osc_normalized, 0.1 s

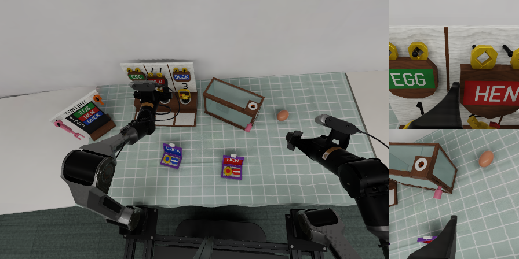R 217 -261 248, 60 11 -79, -23 -93 -30, 87. L 491 224 189, 97 -5 -24, -6 -100 -1, 70. Camera 0 0 850, 39 10 -91, 2 -100 -9

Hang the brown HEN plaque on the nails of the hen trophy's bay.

[0.000, 0.000, 0.000, 0.000, 0.000, 0.000, -0.77, 0.000, 0.000, 0.000, 0.000, 0.000, 0.000, 0.44]
